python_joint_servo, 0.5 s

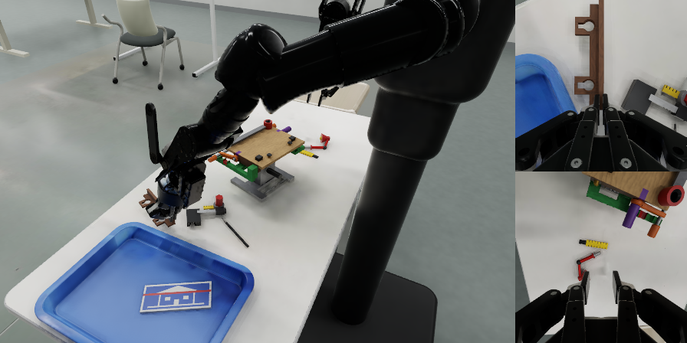R joints 104 -12 -39 106 -91 37 -2, 286 -129 205, 14 -5 -99, 98 13 14, 32. L joints -61 28 31 -47 -107 16 11, 436 363 55, 37 -14 -92, -35 -94 0, 7. Camera -76 807 677, 41 -69 -60, -86 -52 1
right.servo_j([1.817, -0.215, -0.688, 1.842, -1.596, 0.648, -0.027])
right.gripper.move(0.032)
left.servo_j([-1.071, 0.480, 0.535, -0.827, -1.864, 0.281, 0.189])
left.gripper.move(0.007)

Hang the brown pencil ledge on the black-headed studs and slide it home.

left.servo_j([-1.353, 0.712, 0.617, -1.300, -1.665, 0.297, 0.192])
left.gripper.move(0.000)
